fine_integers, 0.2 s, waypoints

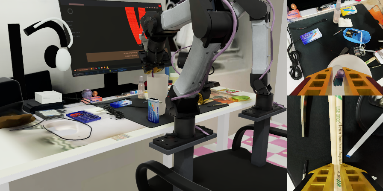R 240 -132 13, 1 -1 -100, 100 4 1, 8. L 272 115 170, 59 -37 -72, -41 -90 12, 15. Camera -611 876 366, 75 -61 -24, -63 -77 0
23951,-13245,1278,21661,22555,-88,796,27190,11529,16969,26382,-5097,10142,1466

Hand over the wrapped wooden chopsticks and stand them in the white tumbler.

23740,-13525,1512,21406,22685,-343,0,27556,11328,17658,26145,-5296,10718,3224
